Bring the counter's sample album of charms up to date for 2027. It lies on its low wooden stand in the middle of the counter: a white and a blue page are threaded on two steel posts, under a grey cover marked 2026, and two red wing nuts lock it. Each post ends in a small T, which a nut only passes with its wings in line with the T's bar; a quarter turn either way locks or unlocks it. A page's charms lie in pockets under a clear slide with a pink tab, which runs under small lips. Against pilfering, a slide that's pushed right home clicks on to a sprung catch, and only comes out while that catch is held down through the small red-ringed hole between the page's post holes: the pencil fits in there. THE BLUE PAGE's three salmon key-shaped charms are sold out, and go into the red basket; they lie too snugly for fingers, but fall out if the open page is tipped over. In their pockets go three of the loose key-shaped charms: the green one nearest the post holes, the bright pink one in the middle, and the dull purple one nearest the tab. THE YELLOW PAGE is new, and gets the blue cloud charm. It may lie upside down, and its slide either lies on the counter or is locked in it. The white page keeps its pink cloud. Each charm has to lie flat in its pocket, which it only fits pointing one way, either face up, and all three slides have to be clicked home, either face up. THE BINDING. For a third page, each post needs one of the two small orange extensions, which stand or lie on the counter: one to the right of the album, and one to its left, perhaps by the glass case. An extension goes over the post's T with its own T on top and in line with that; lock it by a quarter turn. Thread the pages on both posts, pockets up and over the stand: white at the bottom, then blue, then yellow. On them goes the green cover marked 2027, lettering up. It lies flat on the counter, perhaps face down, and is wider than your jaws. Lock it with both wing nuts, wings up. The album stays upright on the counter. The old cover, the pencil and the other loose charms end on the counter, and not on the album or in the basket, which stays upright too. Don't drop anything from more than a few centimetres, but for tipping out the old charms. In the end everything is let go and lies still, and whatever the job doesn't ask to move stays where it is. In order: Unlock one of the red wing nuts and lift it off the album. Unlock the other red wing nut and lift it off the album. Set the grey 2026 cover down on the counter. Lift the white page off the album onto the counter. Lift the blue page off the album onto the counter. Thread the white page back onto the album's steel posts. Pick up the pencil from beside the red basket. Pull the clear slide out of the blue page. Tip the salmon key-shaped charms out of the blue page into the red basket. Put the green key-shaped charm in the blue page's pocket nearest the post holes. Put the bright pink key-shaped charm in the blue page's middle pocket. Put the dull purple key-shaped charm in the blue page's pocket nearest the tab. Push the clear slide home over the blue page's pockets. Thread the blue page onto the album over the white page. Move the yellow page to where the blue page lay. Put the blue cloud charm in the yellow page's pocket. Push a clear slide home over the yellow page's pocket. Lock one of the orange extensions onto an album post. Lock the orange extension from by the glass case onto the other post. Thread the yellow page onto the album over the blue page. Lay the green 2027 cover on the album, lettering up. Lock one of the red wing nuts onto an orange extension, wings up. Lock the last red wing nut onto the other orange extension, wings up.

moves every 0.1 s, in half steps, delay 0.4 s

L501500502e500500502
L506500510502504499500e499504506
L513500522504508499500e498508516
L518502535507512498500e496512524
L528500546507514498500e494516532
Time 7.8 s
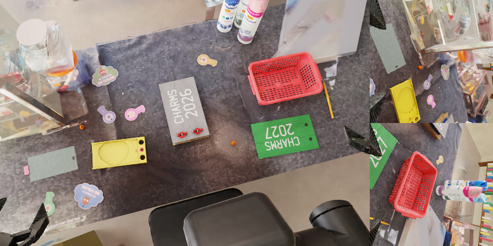C575 R619689307452556567581500559094e628702211 L403691252509558581599502487095e441703162

L536498556509518496500e494518540
L546494567513524497500e493520548
L552490574515526497500e493520554
L563484581515530497500e491520562
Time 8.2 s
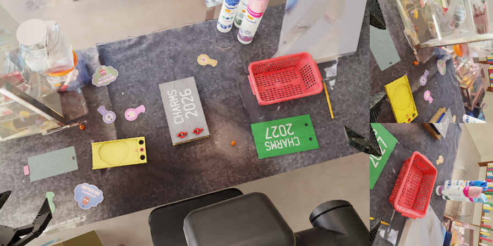C575 R619689307452556567581500559094e628702211 L406691257515556582598501481095e441704165

L574476586517534498500e489518569
L583470590518536500500e492516576
L593462592520538503500e492512583
L605454591522540503500e493508587
